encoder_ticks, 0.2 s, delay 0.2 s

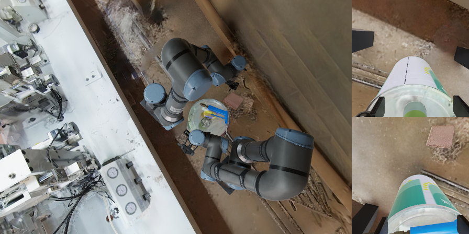R joints -280 -105 -130 -40 88 -26, -383 -95 586, 8 2 -100, -27 96 0, 87. L joints -150 -85 -156 -31 86 -71, -9 14 582, -8 -1 -100, 18 -98 0, 88. Camera 155 17 1922, -13 -13 -98, -72 70 0
-1134,854,570,1596,3053,1756,87,341,1082,278,1693,3022,1242,88

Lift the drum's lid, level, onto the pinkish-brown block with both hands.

-1205,728,577,1713,3044,1741,87,321,855,236,1961,3016,1217,88
